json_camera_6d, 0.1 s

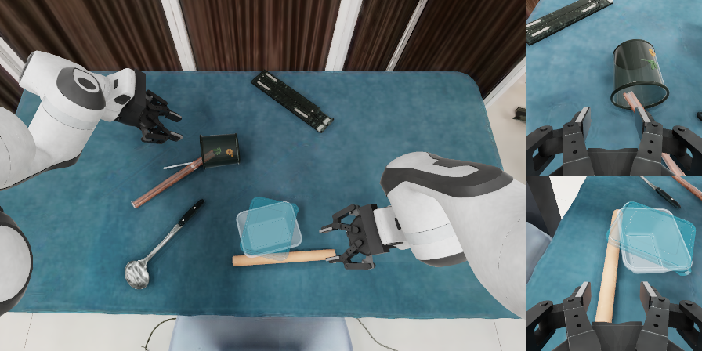R 150 154 780, -70 33 63, -17 -94 31, 53. L -223 -123 878, 66 23 72, 13 90 -41, 48. Camera 868, 0 -41 -91
{"right": {"position": [0.150, 0.154, 0.780], "rotation": [-0.689, -0.106, -0.717, -0.174, -0.936, 0.305], "gripper": 0.053}, "left": {"position": [-0.223, -0.123, 0.878], "rotation": [0.744, -0.367, -0.559, 0.132, 0.900, -0.415], "gripper": 0.048}}

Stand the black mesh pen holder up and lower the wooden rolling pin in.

{"right": {"position": [0.157, 0.161, 0.777], "rotation": [-0.695, -0.141, -0.705, -0.148, -0.932, 0.332], "gripper": 0.054}, "left": {"position": [-0.223, -0.123, 0.878], "rotation": [0.744, -0.367, -0.559, 0.132, 0.900, -0.415], "gripper": 0.048}}
